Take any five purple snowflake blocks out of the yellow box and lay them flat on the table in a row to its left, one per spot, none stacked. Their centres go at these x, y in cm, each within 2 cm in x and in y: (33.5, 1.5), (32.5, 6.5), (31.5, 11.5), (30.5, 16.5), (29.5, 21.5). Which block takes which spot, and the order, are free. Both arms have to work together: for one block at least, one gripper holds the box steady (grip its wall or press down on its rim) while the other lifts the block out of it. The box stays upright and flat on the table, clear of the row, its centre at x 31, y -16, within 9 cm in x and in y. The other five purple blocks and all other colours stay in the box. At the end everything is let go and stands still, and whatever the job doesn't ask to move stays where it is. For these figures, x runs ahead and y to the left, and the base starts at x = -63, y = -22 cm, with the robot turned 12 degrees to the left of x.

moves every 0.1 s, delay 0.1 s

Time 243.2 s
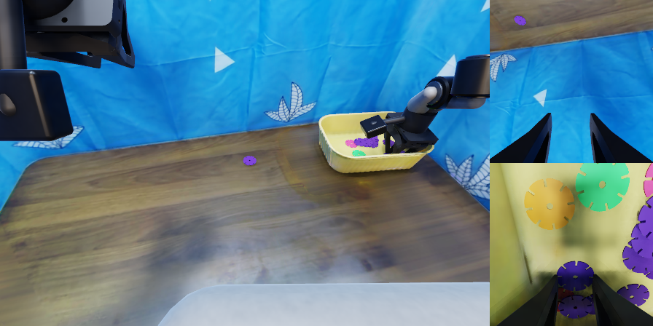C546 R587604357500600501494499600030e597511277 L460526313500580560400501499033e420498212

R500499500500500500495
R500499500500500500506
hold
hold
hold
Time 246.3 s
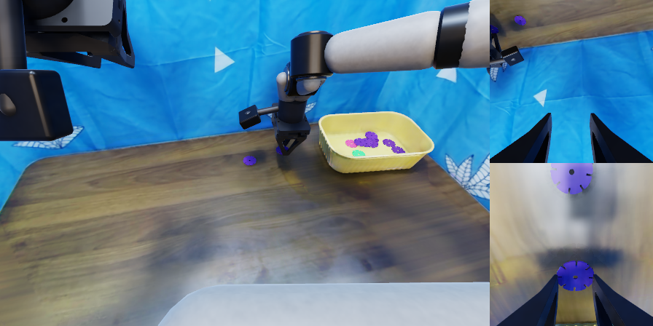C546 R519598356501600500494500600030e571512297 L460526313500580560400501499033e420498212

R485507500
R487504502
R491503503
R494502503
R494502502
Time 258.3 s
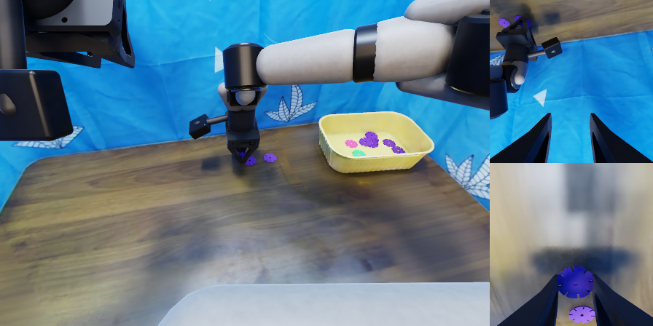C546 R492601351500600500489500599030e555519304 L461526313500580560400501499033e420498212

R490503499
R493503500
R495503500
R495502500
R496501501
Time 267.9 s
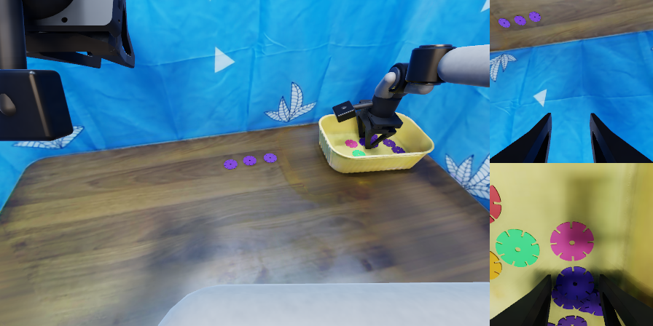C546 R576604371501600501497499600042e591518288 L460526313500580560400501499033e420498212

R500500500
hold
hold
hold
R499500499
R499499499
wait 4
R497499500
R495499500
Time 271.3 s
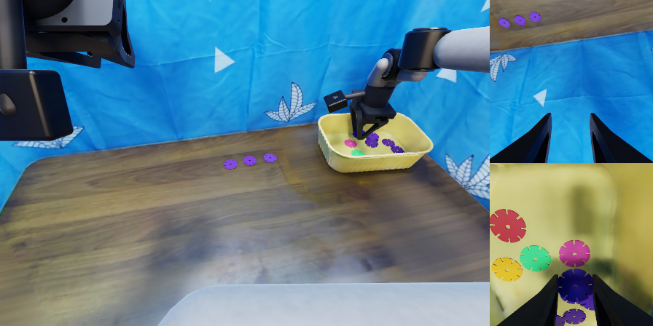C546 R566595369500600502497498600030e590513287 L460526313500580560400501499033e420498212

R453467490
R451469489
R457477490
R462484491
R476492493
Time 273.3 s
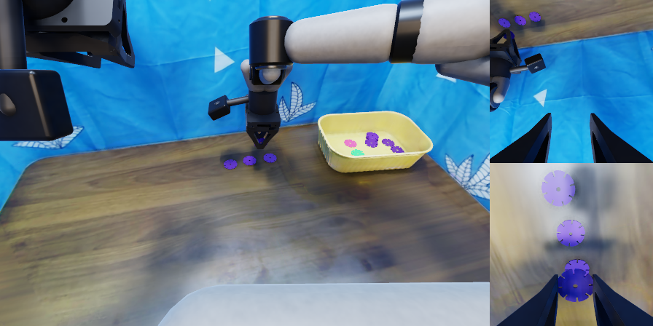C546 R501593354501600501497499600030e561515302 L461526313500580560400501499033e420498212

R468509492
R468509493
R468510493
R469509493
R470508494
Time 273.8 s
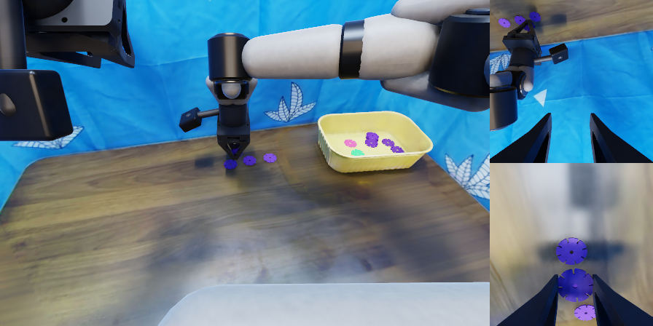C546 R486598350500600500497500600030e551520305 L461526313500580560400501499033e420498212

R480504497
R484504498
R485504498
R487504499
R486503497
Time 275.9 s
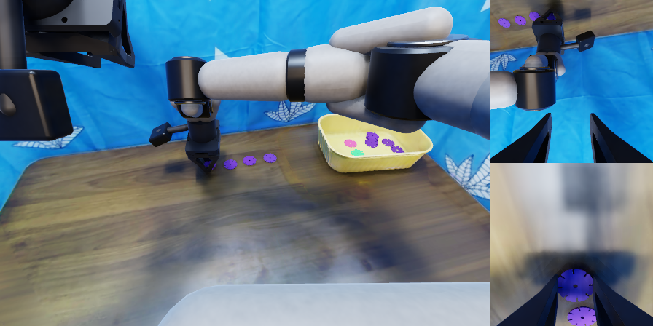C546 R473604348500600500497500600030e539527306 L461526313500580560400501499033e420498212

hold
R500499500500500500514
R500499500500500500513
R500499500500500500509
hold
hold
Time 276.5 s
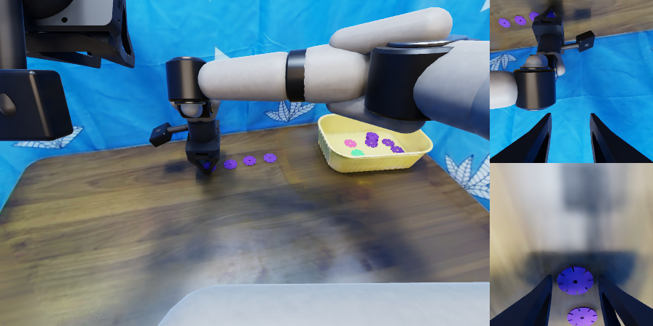C546 R473604348500600500497500600041e539526306 L461526313500580560400501499033e420498212

hold
R504492500
R507486500
R522476501500498500500
R536468502499497500500
R548464505499496499500
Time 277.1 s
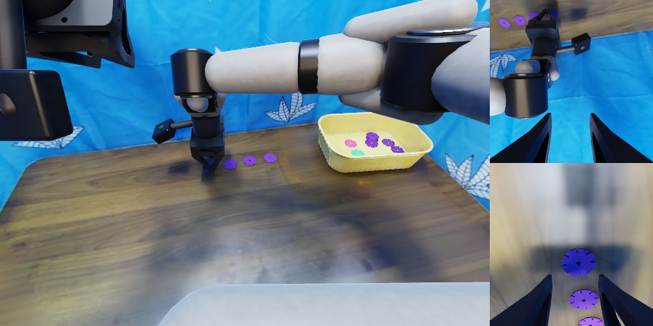C546 R480598347500600500493500600041e546521304 L461526313500580560400501499033e420498212

R554464506500496499500
R554464504500496500500
R555466503499496500500
R549473503500497499500
R542480502500497499500
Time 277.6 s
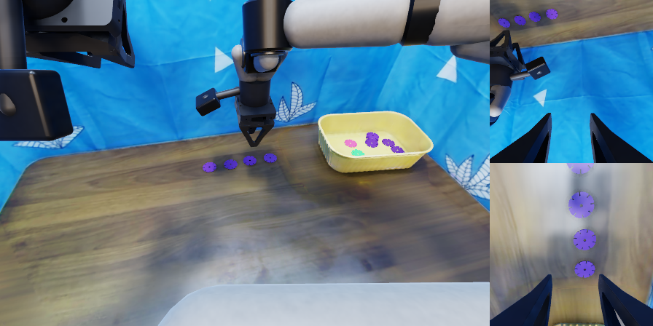C546 R504582351500600501486499599041e566507298 L461526313500580560400501499033e420498212

R528488499499497500500
R526492499499496500500
R531496499500495499500
R536497500500496499500
R537496501499496500500
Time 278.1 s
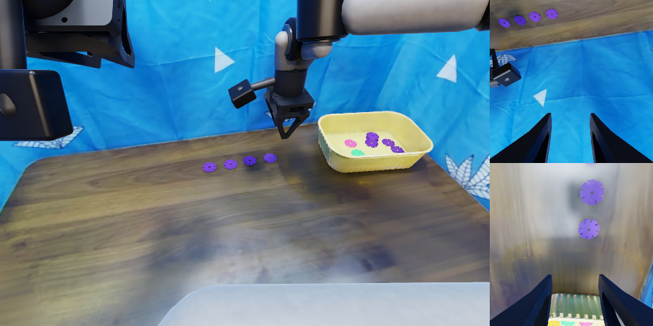C546 R519580351500600501478499598041e577503290 L460526313500580560400501499033e420498212

R535496500499495500500
R535497499499495499500
R534500499499495499500
R533502499500495500500
R533507499499496500500
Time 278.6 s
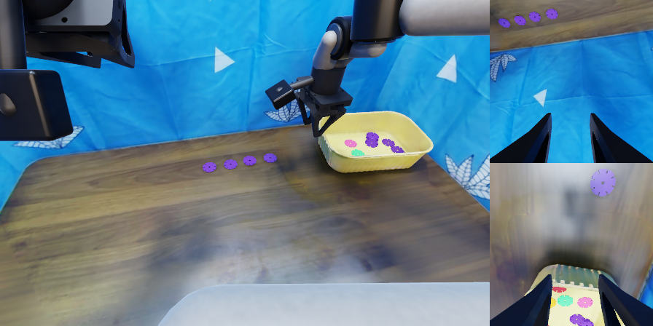C546 R535580353500600501469499595041e586502283 L460526313500580560400501499033e420498212

R532510499499496500500
R532513499499495500500
R533513500499495500500
R533513501500496500500
R532513500500496500500
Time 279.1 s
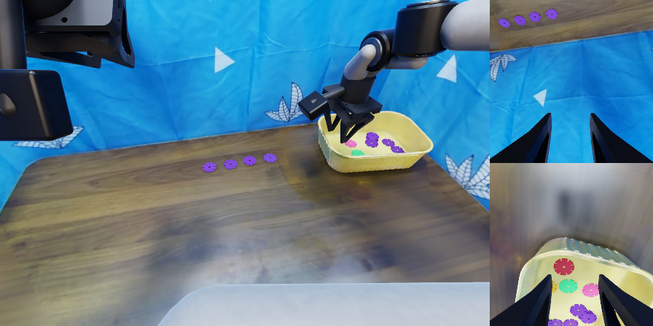C546 R550586353500600501460499591041e592504279 L460526313500580560400501499033e420498212

R532514500500496500500
R532513501500496500500
R532513500499496500500
R530513499499496500500
R519508500
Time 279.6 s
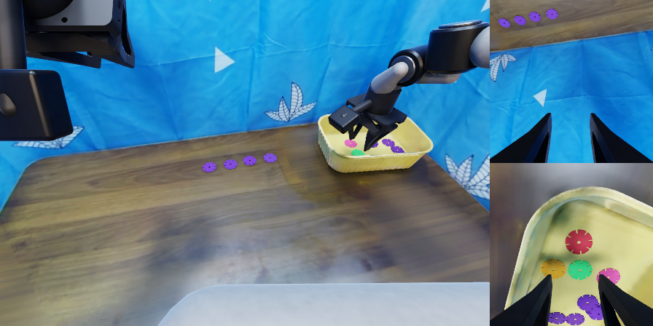C546 R563592354501600501453500588041e596507276 L460526313500580560400501499033e420498212

R515506500500498500500
R515505500501497501500
R516506500500497501500
R515504499
R510504500
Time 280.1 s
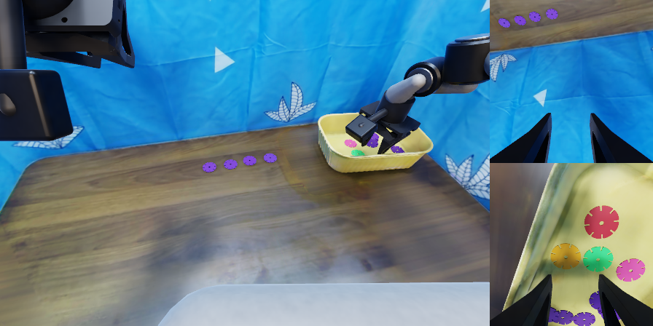C546 R572597354501600500449501586041e598509276 L460526313500580560400501499033e420498212

R506503500500499500500
R506503501
R504502500500499500500
R504502501
R503501500501499501500
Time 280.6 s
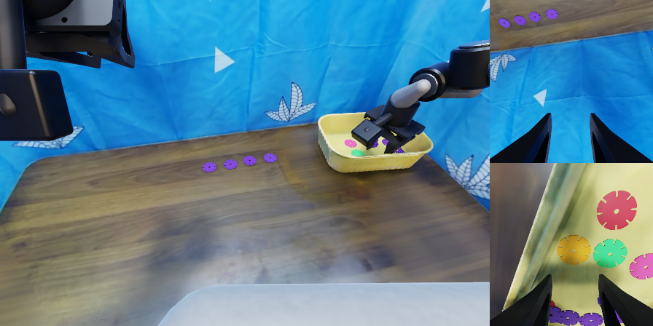C546 R575599354501600500448501585041e599510276 L460526313500580560400501499033e420498212

R502502500
R501502500
hold
hold
hold
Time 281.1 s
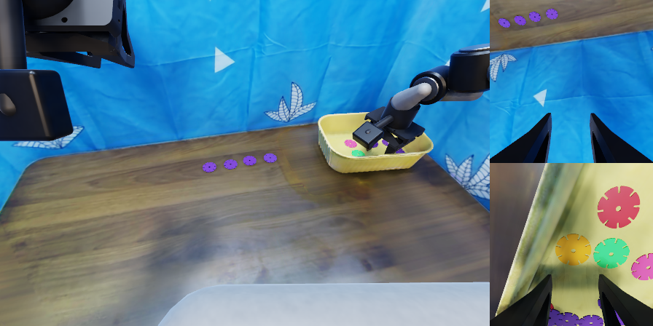C546 R575600355501600501448500585041e599511276 L460526313500580560400501499033e420498212

hold
R500496500500498500500
R501492501500497500500
R503489507500493500500
R505488511500489499500
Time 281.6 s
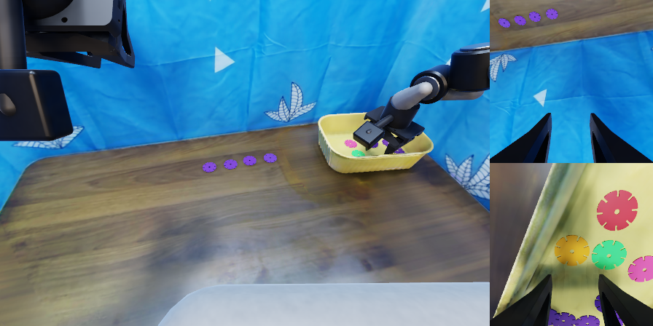C546 R575598355499600501443499582041e598512277 L460526313500580560400501499033e420498212

R507493513499485499500
R502499513498482500500
R503502514499482499500
R504502514499482499500
R502501515499482500500
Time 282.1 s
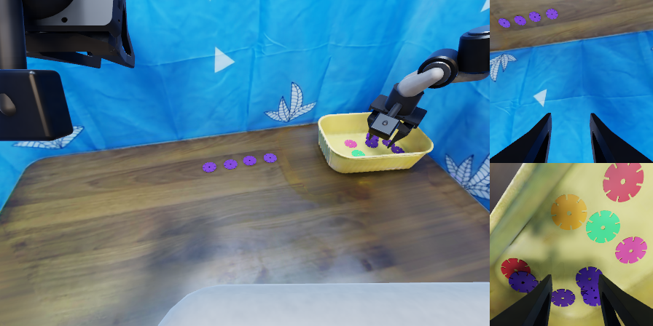C546 R579596362500600501423500564041e596515283 L460526313500580560400501499033e420498212

R502500514499483500500
R499501508499489500500
R498503507499492500500
R499503508500491500500
R499503507500493501500
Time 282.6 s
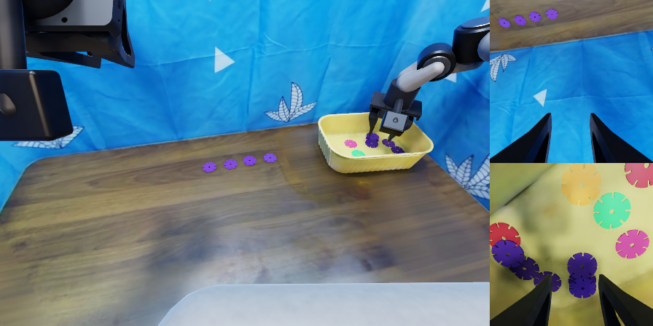C546 R581597368501600500410501543041e591521291 L460526313500580560400501499033e420498212

R497504503500497501500
R497504501
R498504501500499500500
R499503501
R497502501
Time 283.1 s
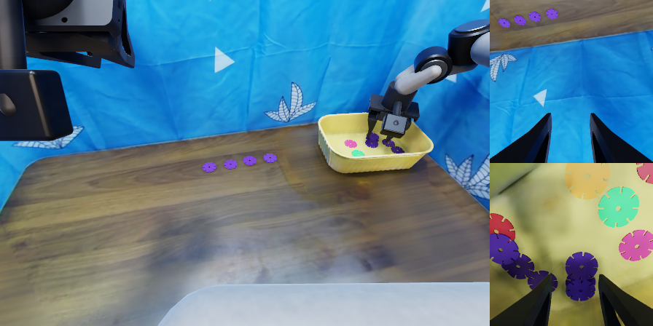C546 R581599369501600500409501540041e589523293 L460526313500580560400501499033e420498212

R498501501
R498501502
hold
hold
R499498501
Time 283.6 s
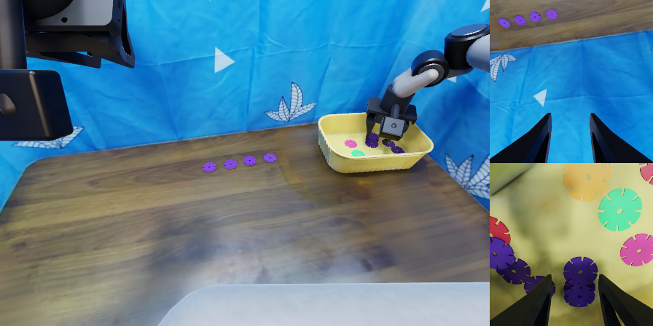C546 R581601369501600500408501540041e589524294 L460526313500580560400501499033e420498212

R499498501
R499498501
R499498501
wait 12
R499500500
R498502501
R497502502
R497504501
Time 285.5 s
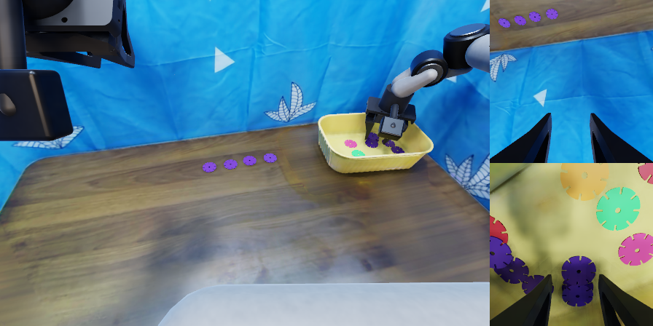C546 R580601370500600500408500540041e589525294 L460526313500580560400501499033e420498212

R498506499
R500506499
R500505499
R498504500
R499504500
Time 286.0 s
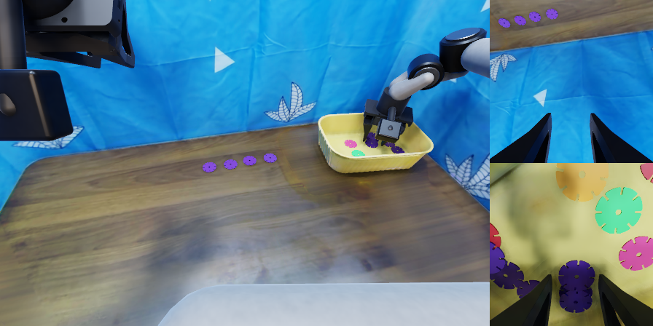C546 R580603370500600500408500540041e589526294 L460526313500580560400501499033e420498212

R499504500
R500504499
R500503499
R500503500
R500504499
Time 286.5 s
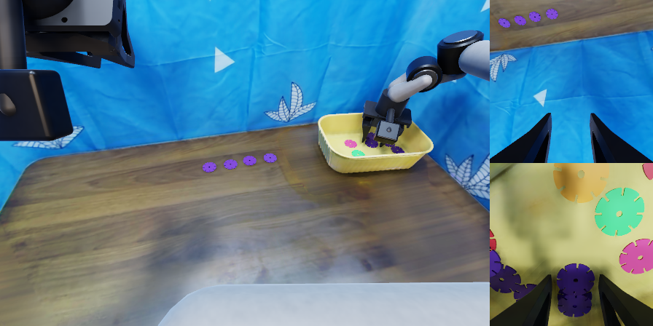C546 R580604370500600500408500540041e589526295 L460526313500580560400501499033e420498212

R499505499
R499505498
R500500500
hold
hold
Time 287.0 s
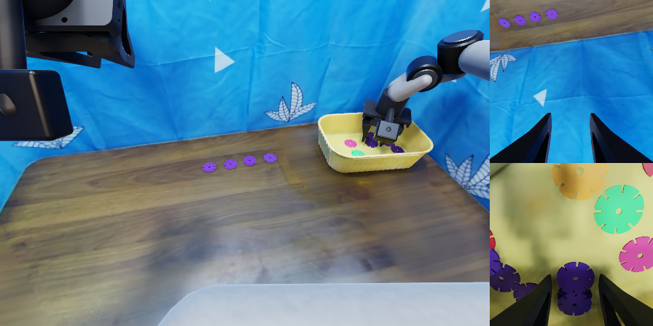C546 R580604371500600501408500540042e588526295 L460526313500580560400501499033e420498212

R500502498
R500501498
R501500498
R501499498500500499495
R501499499500500499495
R500499500500500500492
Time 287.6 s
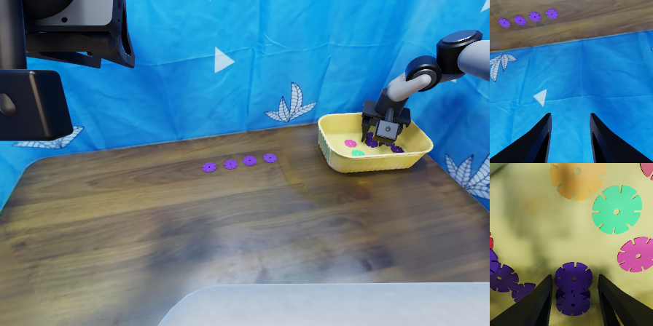C546 R579604371500600501408500540039e588527295 L460526313500580560400501499033e420498212

R500498500500500500492
R501499500500500500492
R500498500501500500492
R500499500500500500495
R500499500500500500495
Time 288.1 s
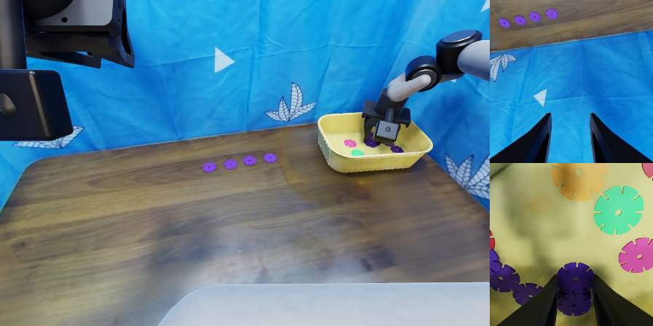C546 R579604370501600501408500540030e588527295 L460526313500580560400501499033e420498212

R500499501500500500506
R499498501
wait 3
R497492500
R494486499
R482475496
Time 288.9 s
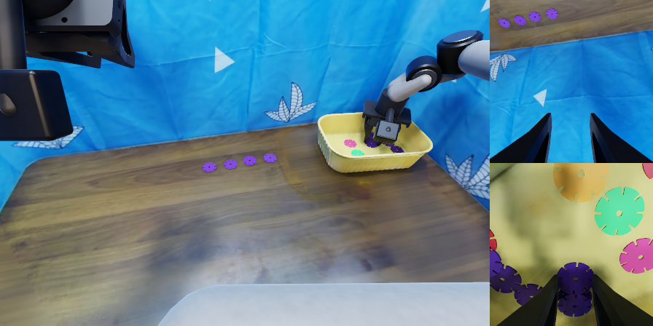C546 R578604370500600499408500539030e588524294 L460526313500580560400501499033e420498212

R471464496
R462459495
R458461494
R456464491
R456465491
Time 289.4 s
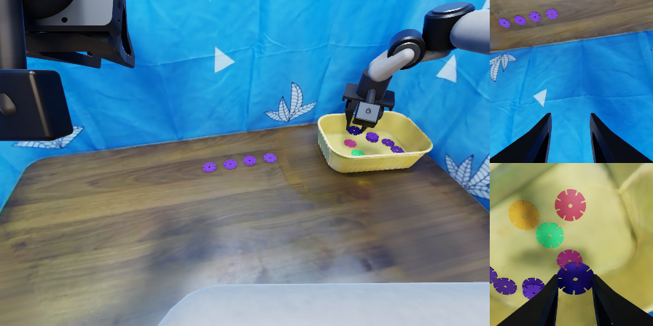C546 R560589366500600500408500539030e588516291 L460526313500580560400501499033e420498212

R462472492
R465480493
R476489494
R476497494
R474501494
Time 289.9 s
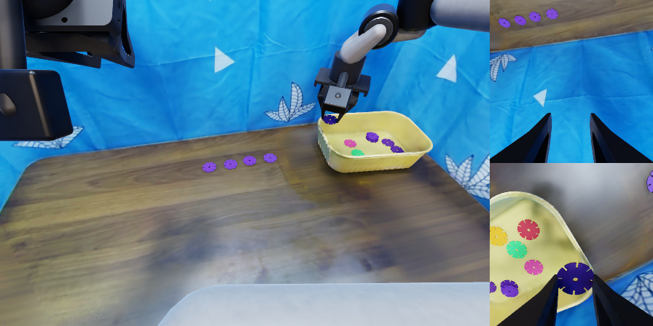C546 R543580363500600501408500540030e585509289 L460526313500580560400501499033e420498212

R469504493
R466505493
R467505493
R467506493
R466505493
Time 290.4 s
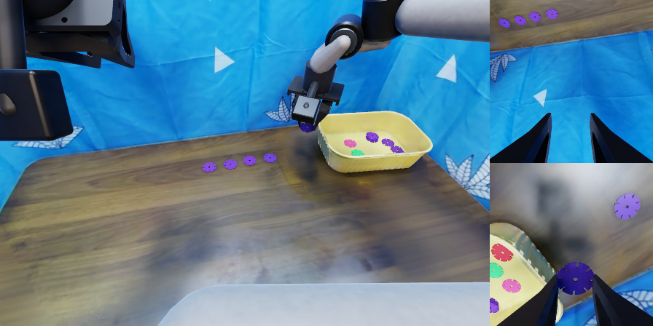C546 R528584359501600500408501540030e581510292 L460526313500580560400501499033e420498212

R466505493
R467506493
R467506493
R466506493
R466507492
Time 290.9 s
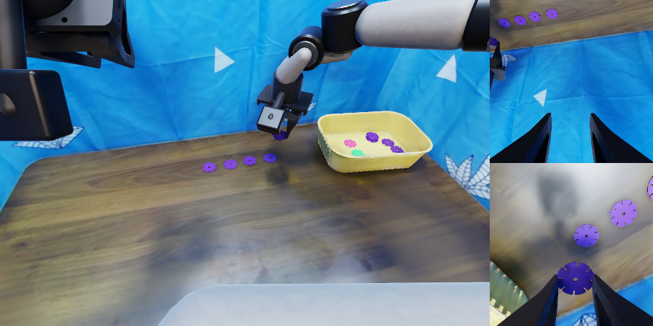C546 R514587357502600501408501540030e575511296 L460526313500580560400501499033e420498212

R466507491
R467509491
R467509491
R467509492
R468509493
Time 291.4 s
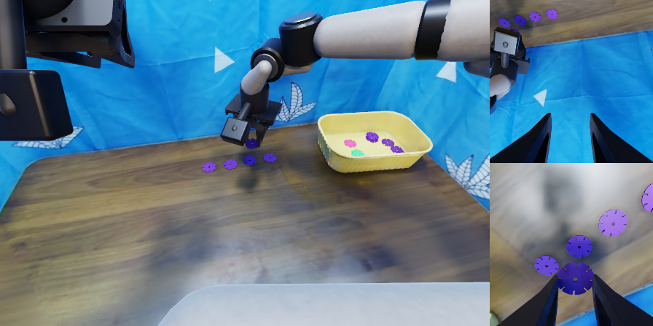C546 R496591352501600501408501539030e566514300 L460526313500580560400501499033e420498212

R469509493
R469508493
R468508493
R468509493
R469508493
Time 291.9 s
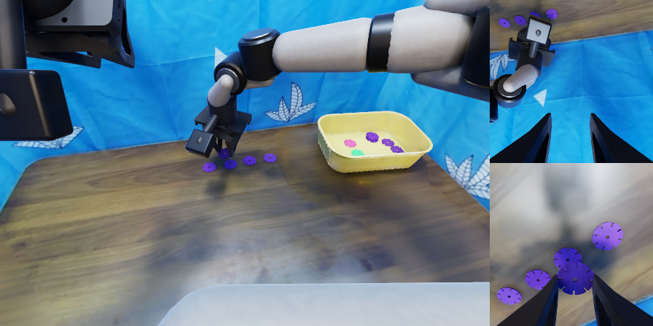C546 R483595349500600501408500540030e557517303 L461526313500580560400501499033e420498212

R469508493
R471508494
R482505495
R486504495
R487504497
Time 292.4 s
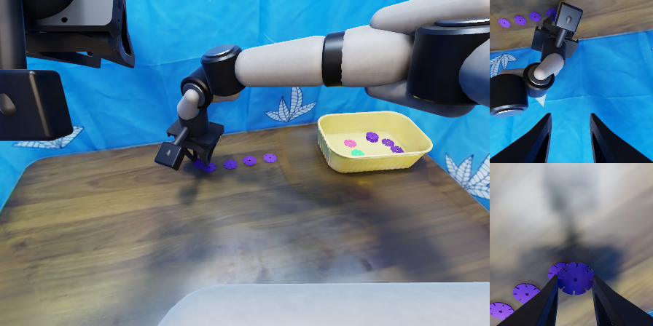C546 R470599346500600501408500539030e547522305 L461526313500580560400501499033e420498212

R487504498
R487503496
R490503497
R494503499
R496503499
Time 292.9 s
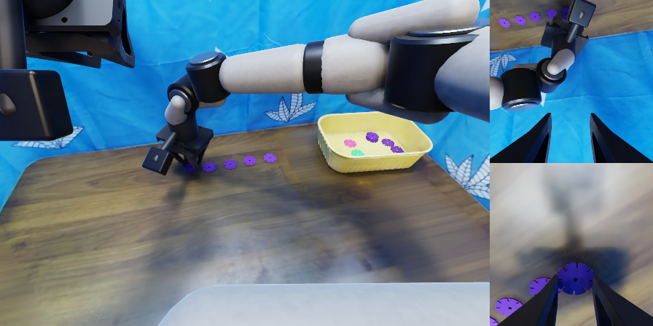C546 R464602345500600501408500539030e542524306 L461526313500580560400501499033e420498212

R497503499
R497503499
R498502500
R499502500
R500503500
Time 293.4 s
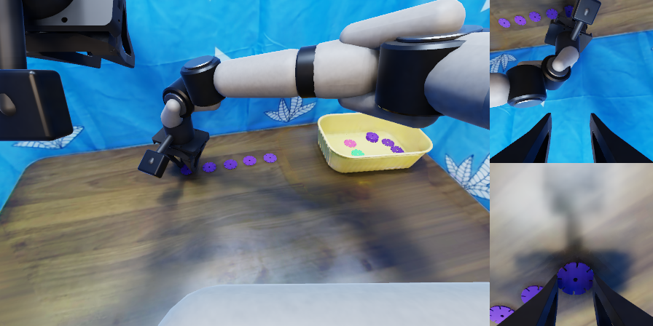C546 R462603345500600501408500539030e540525306 L461526313500580560400501499033e420498212

R500502500
hold
hold
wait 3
R501500500500500501514
R501499501501500501513
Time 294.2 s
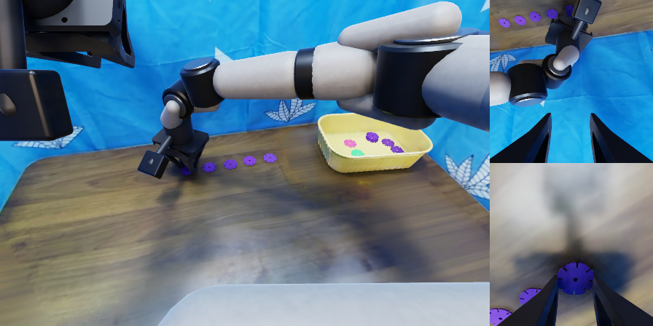C546 R462604345500600500408500539033e540526306 L461526313500580560400501499033e420498212

R500499501501500501509
hold
hold
hold
R500492499
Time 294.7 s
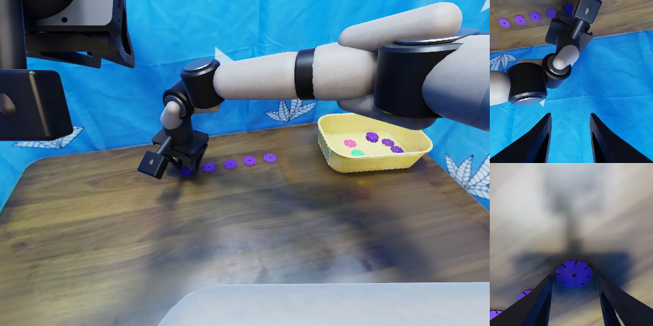C546 R462604345500600501408499539041e541525306 L461526313500580560400501499033e420498212

R500485498
R500468495
R501455491
R501447490
R502449488
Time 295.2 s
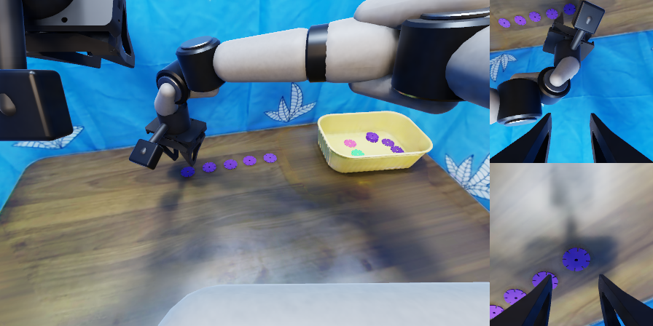C546 R461589341499600501408499539041e543518304 L461526313500580560400501499033e420498212

R503463491
R502474494
R502487497
R502495498
R502498499
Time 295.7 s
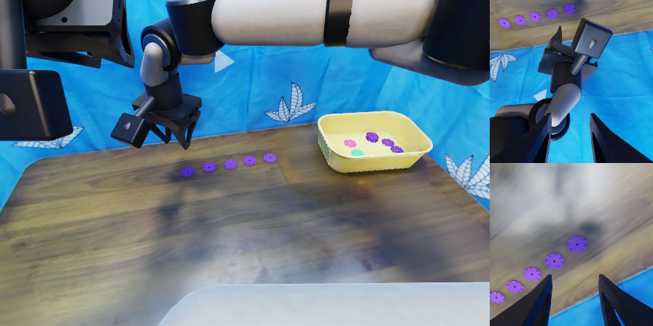C546 R462578339499600502408498539041e546511302 L461526313500580560400501499033e420498212

R501498499
R501498498
R501498498
R501498499e497494498
R501498500e497495498
R500498501
hold
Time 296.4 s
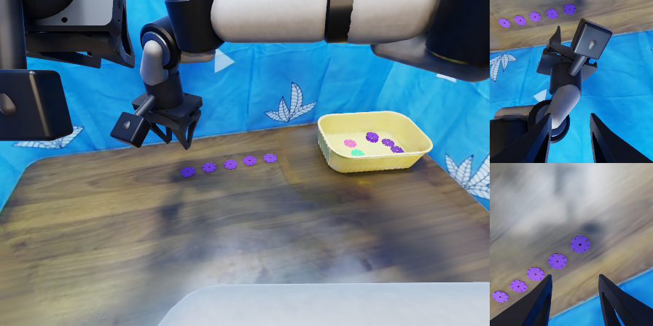C546 R462578338500600501408500539041e546510302 L461526313500580560400501499033e420498212

hold
hold
hold
hold
hold
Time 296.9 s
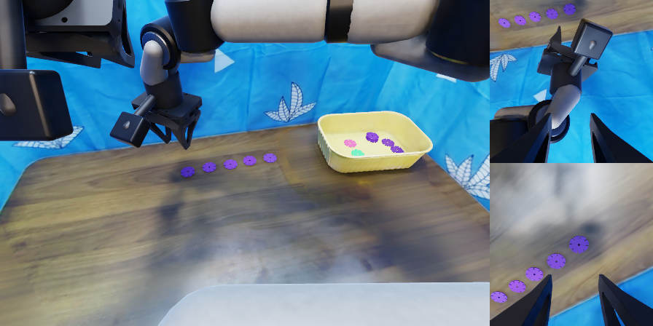C546 R462578338499600501408499539041e546510302 L461526313500580560400501499033e420498212

hold
hold
hold
hold
hold
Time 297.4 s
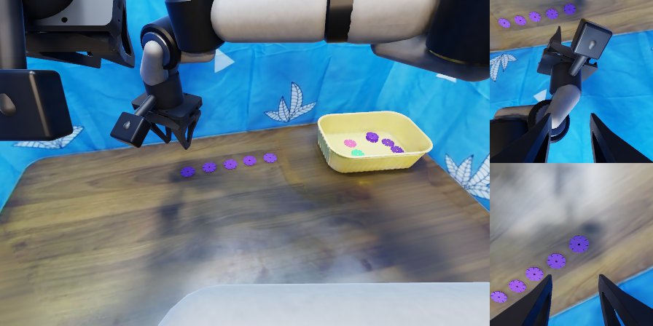C546 R462578338499600501408499539041e546510302 L461526313500580560400501499033e420498212

hold
hold
hold
hold
hold
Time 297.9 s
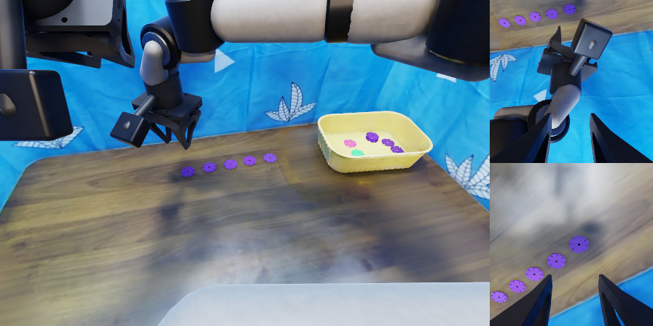C546 R462578338499600501408499539041e546510302 L461526313500580560400501499033e420498212

done
